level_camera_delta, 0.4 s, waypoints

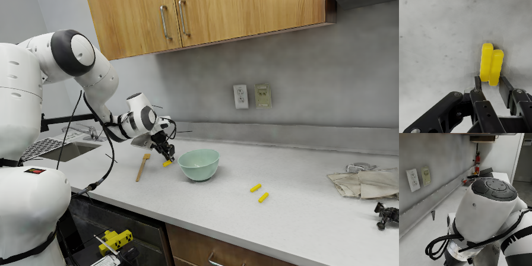R -208 451 1045, 21 95 24, -75 0 66, 28. Camera 473, -5 31 95, 99 15 0

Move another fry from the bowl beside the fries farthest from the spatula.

R500470496500499501499
